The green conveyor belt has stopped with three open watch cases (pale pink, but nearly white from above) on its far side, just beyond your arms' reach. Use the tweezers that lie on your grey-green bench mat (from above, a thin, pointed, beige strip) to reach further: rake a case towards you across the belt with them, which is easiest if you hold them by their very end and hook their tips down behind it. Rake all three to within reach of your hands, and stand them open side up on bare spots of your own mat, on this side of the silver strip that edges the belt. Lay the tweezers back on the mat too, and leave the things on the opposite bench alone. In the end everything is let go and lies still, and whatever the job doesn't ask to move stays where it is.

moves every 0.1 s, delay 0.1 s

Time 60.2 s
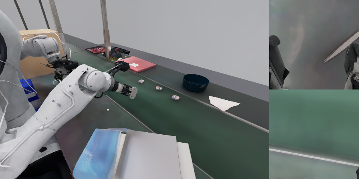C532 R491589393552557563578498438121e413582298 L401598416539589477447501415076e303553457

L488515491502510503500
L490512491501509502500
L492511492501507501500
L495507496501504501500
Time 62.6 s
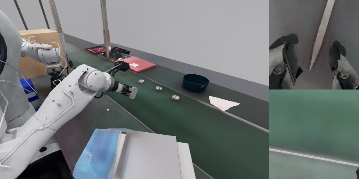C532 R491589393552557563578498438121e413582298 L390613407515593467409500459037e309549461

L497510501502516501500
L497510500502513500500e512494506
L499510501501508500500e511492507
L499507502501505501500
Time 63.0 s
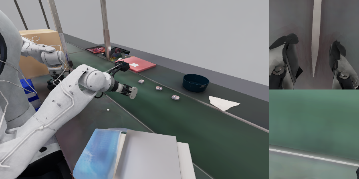C532 R491589393552557563578498438121e413582298 L389617407508594467403501478037e313549463

L500506503
L500506500
L500506500500501500500e506492506
L499506499e508490507
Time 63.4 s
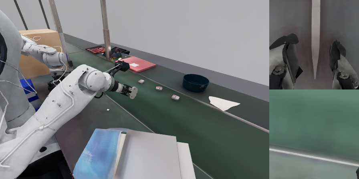C532 R491589393552557563578498438121e413582298 L389619407507594467402500481037e314547464

L500507503
L500506502
L500503501
L500502501e503496503
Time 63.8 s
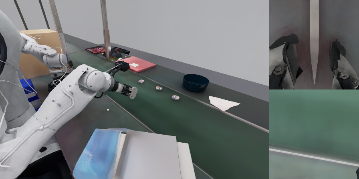C532 R491589393552557563578498438121e413582298 L389621407507594467402500482037e316545465

L500502501e503496503
L499503501
L499503501
L499502501
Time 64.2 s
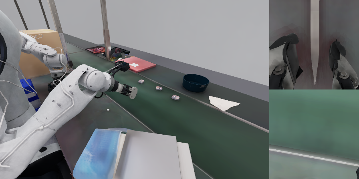C532 R491589393552557563578498438121e413582298 L389621407507594467402500482036e317544466

L499502501
L499502501
L499501501
L499499501
L499500501501500500464
L500500501501500500464e503494503
L499500500500500500477e503494503
L500499500500500500492
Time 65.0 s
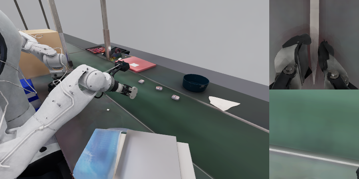C532 R491589393552557563578498438121e413582298 L389621407506594468402500481009e317544466

L500499500500500500492
L500499500500501500492
L505485502500499499492
L509471503499497498492
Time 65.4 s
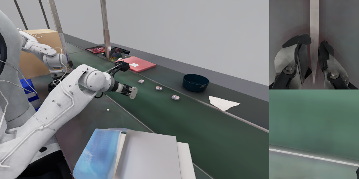C532 R491589393552557563578498438121e413582298 L388620407506594468402500481009e317543467

L511471505500498497492
L517476509500495495492
L524477512499492494492
L518484509500495495492e502488505
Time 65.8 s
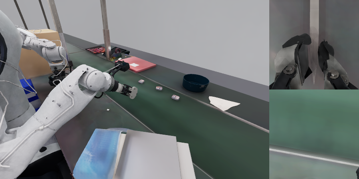C532 R491589393552557563578498438121e413582298 L394610410512594467403504475009e317539469

R492496505504497506460 L519485509500495495492e503489505
R484492510508494512460 L523483511499493495492
R484488512510494514460 L528479514499491494492
R485487511510494514460 L529479515499491493492
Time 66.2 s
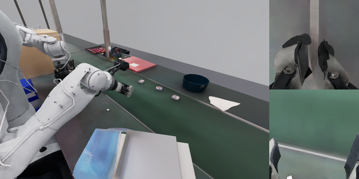C532 R486587396541558570581512443083e413583300 L402603414522592468407511466009e318535470

R484488511509494514460 L528479514499491493492
R484489511509494514468 L528480514499491493492
R484489512510493514483e509499501 L528479514499491493492
R485489511509494514494e512498497 L528479514499491494492
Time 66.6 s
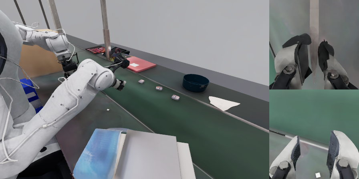C532 R478582401521554582581537455034e414583304 L413595419535589470413519454009e319534471

R485491510508494514500 L528479513499491494492
R484490511509493514500 L529479514499491493492
R484490511509494514500e508498499 L527480513499492493492
R484490512509494514500e510497495 L525480512499493494492e507505498
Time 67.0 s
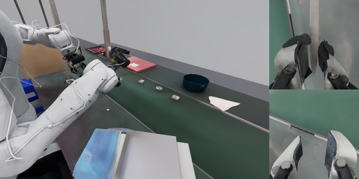C532 R471577406502545589575559469031e417583305 L424587425546585474422526443009e321533471

R483491511509493514500 L522483510499494495492e507506498
R483491512509493514500 L520486508499494496492
R483490512509493514500e505499500 L516489507499495496492
R483489512509494515500e507498497 L515489507499495496492
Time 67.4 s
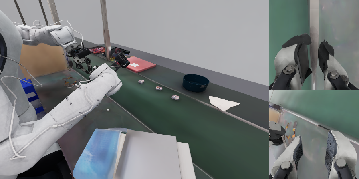C532 R463573410484531594563577486031e419583305 L432580429554581478429530436009e324534471

R483492511508493514500 L513490507500496497492
R482492512509493514500 L512491505500497498492
R483494513507495512500 L511492505500497498492
R484497514505496509500e502499499 L509493505499497498492
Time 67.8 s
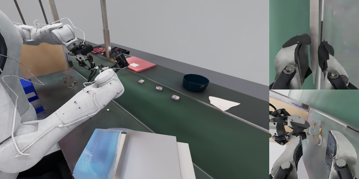C532 R457569415471514595546589501031e420583307 L437577431558579480434532433009e326534471

R486500513503498504500e505498494 L508494504499497498492
R489505510 L508494503500498498492
R492503506 L505496501
R493501506 L503497502
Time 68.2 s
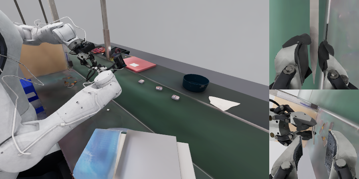C532 R452569419468509594541591505031e420583307 L439575432560578482436533430009e327534470

R494502507 L502498502
R495502505e502499498 L502498501
R496502504e503499497
R495503504
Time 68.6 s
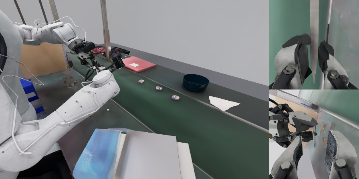C532 R450569421468509594541591505031e419583307 L439574432561577482436533430009e327534470

R495502504
R496502504
R496502505
R496502504
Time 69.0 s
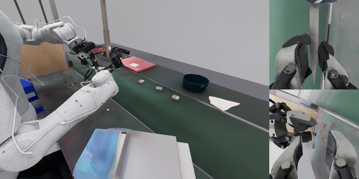C532 R448570423468509594541591505031e419583307 L440574432561577482437534430009e327534470

R498501502500499501469
R499500501500499501469
R500500501500500500482
hold
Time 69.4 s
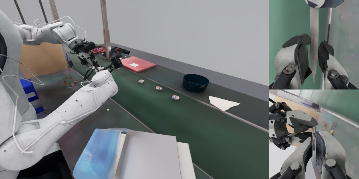C532 R447570424467509594540591506004e419583308 L440574432561577482437534430009e327534470

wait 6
L500500500500500500528
L500500500500500500528
L500500500500500500522
L500500500500500500505
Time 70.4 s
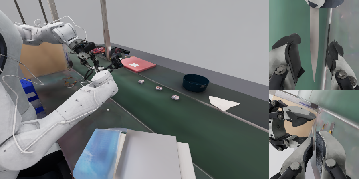C532 R447571424468509594541591505004e419583308 L440574433561577482437534430033e327534471

hold
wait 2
R509497493500500499497 L490490504499498500500
R519496487499501497497 L481479508499496500500
R518497489499502497497 L484481509500497500500
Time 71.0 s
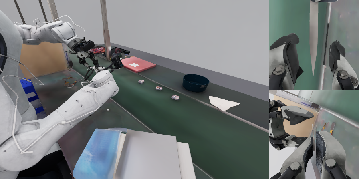C532 R449570422468510594541591505004e420583307 L437572433561577482438532429036e325533471

R518502504496504492497 L490490510498492500540
R520507516493505486497 L492497513496485500540
R521507522492506484497 L493503513495483501537
R520508523492506485497 L495507511494483502518
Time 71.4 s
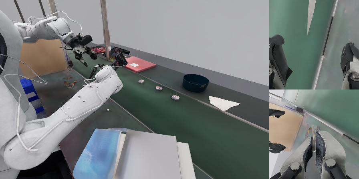C532 R457572425476521595554584495004e425582308 L434567438564576490451530418073e320532472

R519509524492506485497 L497509511494483501507
R519509524492506484497 L497509510495483501500e498513495
R518508524492505484497 L497510511495483502500e499514494
R519508524492505485497 L498509509494484501500
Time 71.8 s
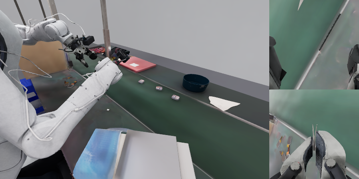C532 R465577434492536593570568480003e431580314 L432570444564577500473523406085e319535471

R520508524492506485497 L498509510495483501500
R519508525492506485497 L498509510495483501500
R518508525492506485497 L499509509494484501500
R518508525492506484497 L498509511495483501500
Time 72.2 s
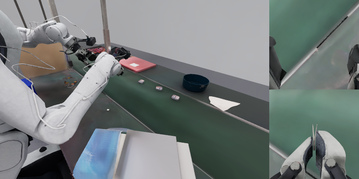C532 R474582444510547588580548465003e437577322 L432573448562578510498515401085e320538469

R516507523492505485497 L498509512495483501500
R515507522493505487497 L498510510494484501500
R514506520494504489497 L499509511495484501500
R512506518494503490497 L499509510496485501500
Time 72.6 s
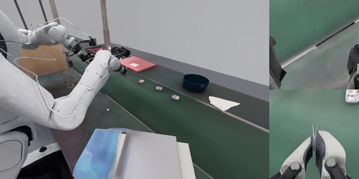C532 R481586453527553580585527454003e440573331 L431576453558579519522507403085e322541468

R512504515495503491497 L499508508496487501500
R510503513496503492497 L498508507496489502500
R505501508498502495497 L498506504498494502500
R504501507498501496497 L499505504498494501500
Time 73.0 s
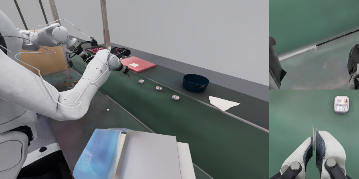C532 R485588458537554575585513449003e442570337 L431578456554581525539502408085e324542467

R506501507498502496497 L499504505498492500500
R505500505498502497497 L499504504498494501500
R503500505499501497497 L499504501
R504501505499501497497 L500502501
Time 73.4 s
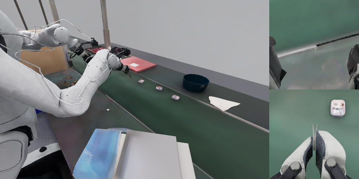C532 R487589460542554573584508446003e442569340 L430579458551582527547500411085e326542467

R503501505498501497497
R504500505498501497497
R504500505499501497497
R504500504499501497497
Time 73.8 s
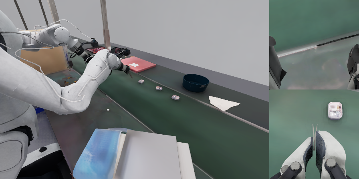C532 R488590462545554571583503445003e442568342 L430579458551582527547500412085e326542467

R502500503
R501499502
R500498500
R500498500
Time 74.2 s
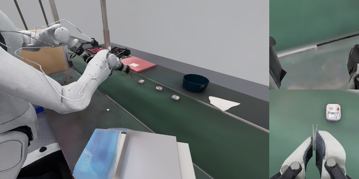C532 R489591463546554571583501444003e442568343 L430579458551582527547500412085e326542467

hold
hold
hold
R511502506
R522504511
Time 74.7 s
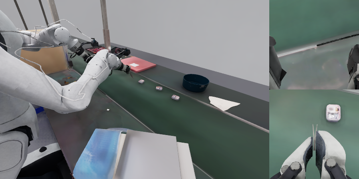C532 R490591463546553571583501445003e442567344 L430579458551582527547500412085e326542467

R528504513500501501497
R528503513
R528503514
R528504514
